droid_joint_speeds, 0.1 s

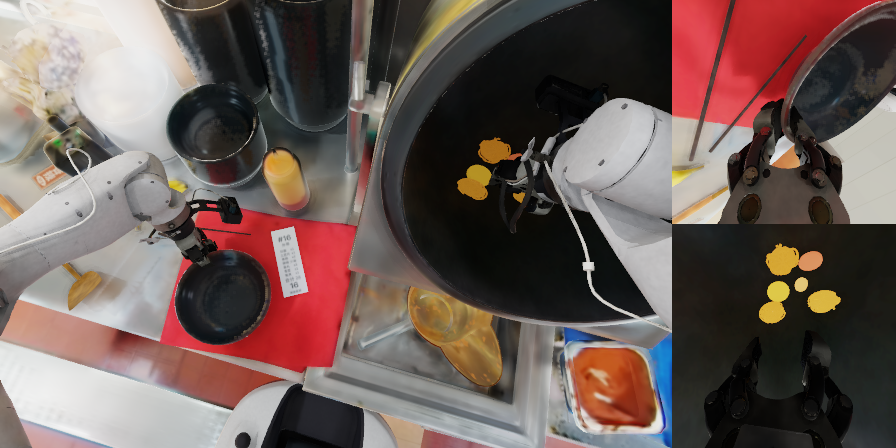R joints -131 62 146 -76 45 41 62, 549 -173 359, 33 9 -94, -6 -99 -11, 57. L joints 5 -32 14 -74 -13 -36 -72, 358 341 49, -30 -29 -91, -65 -64 42, 6. Camera 256 17 872, 30 9 -95, 27 -96 0

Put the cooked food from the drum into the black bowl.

[-0.62, 0.52, 0.00, 1.06, 0.14, -0.15, 0.18, 0.53, -0.13, 0.10, -0.02, -0.15, -0.10, 0.06, -0.15, 1.00]
